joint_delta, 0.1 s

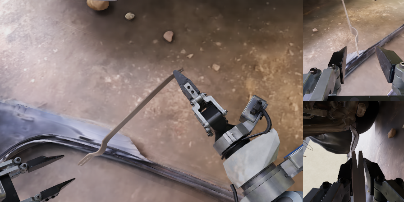R joints -49 78 13 48 65 -28 -50, 556 -24 211, 61 79 0, 21 -16 -96, 18. L joints 91 -56 -13 -97 -10 -12 17, 350 109 184, 71 -61 -36, -67 -74 -6, 41. Camera 262 -69 765, 39 13 -91, 31 -95 0

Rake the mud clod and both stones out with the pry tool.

R498501503499501501501482 L500500500500500500500499
